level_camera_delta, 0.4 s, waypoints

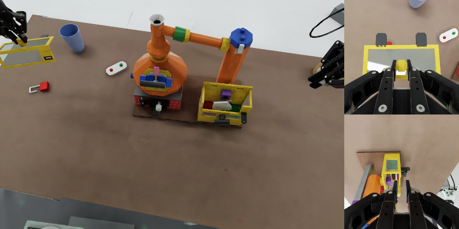R 371 459 335, -41 91 -1, -11 -6 -99, 17. L -457 491 509, 1 99 14, 99 -3 16, 22. Camera 763, 1 89 46, 100 -1 0

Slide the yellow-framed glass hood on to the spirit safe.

R500500500500500500501 L655421439510507499478
